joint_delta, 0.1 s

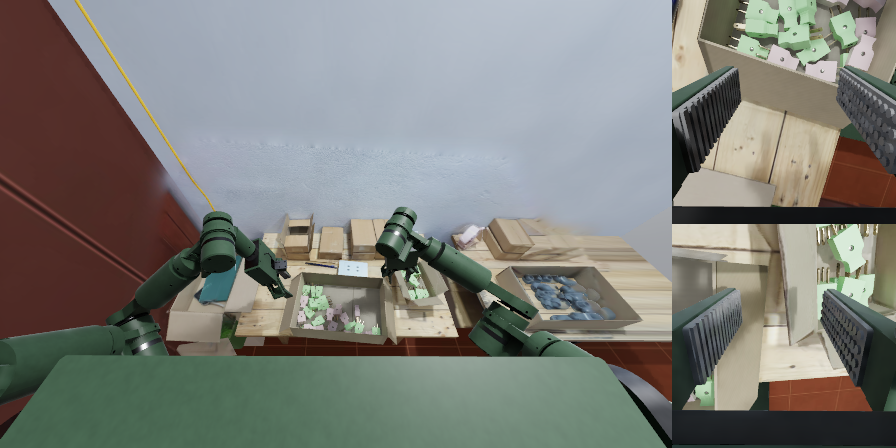R joints 142 -97 32 72 33 -114 -124, 478 -230 143, 3 -18 -98, 3 -98 19, 52. L joints -114 -86 145 -115 -29 108 9, 429 158 188, 6 -25 -97, -97 -23 0, 61. Torso joints 100. Base. Camera 114 -1 850, 66 0 -75, 0 -100 0

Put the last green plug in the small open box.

R477434464482480472577490 L500500500500500500500499
